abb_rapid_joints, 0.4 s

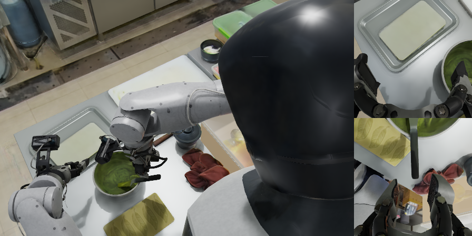R joints 14 -106 -10 -64 12 23 87, 341 142 173, -3 -5 -100, 84 -54 0, 49. L joints 82 -75 -114 -110 57 -31 -67, 474 363 137, 76 -23 -60, -29 -96 1, 121. Camera -78 218 969, 56 -23 -80, -37 -93 0
T_ROB_R: MoveAbsJ [14.5,-105.6,-9.8,-64.1,11.7,22.8,86.7], vmax, fine, tool0;
T_ROB_R: g_MoveTo 49.3;
T_ROB_L: MoveAbsJ [81.7,-75.3,-113.8,-110.2,56.6,-30.7,-66.7], vmax, fine, tool0;
T_ROB_L: g_MoveTo 120.6;

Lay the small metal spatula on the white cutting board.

T_ROB_R: MoveAbsJ [10.7,-105.9,-12.7,-63.5,10.2,20.5,83.3], vmax, fine, tool0;
T_ROB_R: g_MoveTo 48.7;
